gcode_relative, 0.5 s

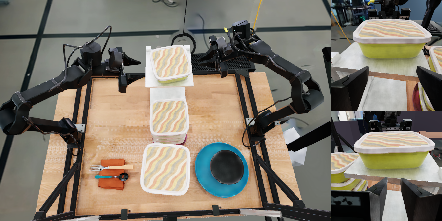R 237 -152 310, -14 96 -26, 99 13 -4, 17. L 199 107 318, 14 -95 -27, -99 -15 1, 65. Camera -256 16 968, 38 -2 -92, -4 -100 0

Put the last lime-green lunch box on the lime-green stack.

T1 G91 G1 X-1.0 Y11.9 Z-1.4 A0.1 B0.0 C0.7 S16.6
T2 G91 G1 X-0.4 Y-12.5 Z-0.5 A0.1 B0.0 C0.6 S65.5
